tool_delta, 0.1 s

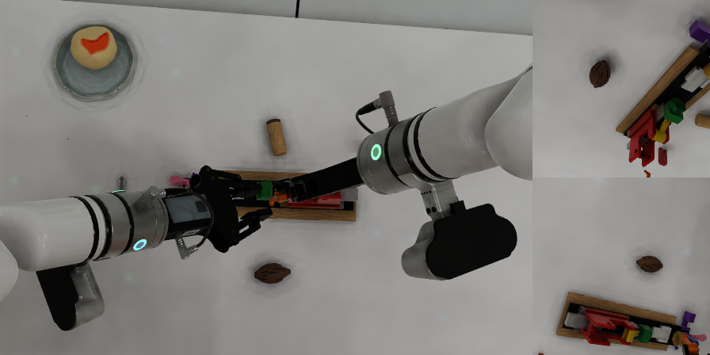R 40 721 139, -46 89 0, -85 -44 -30, 8. L -13 749 130, 71 67 22, -37 9 92, 23. Camera 910, 0 98 21, 100 0 0

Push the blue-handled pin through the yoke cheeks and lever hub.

R497500489500499484492 L512503485499512509501
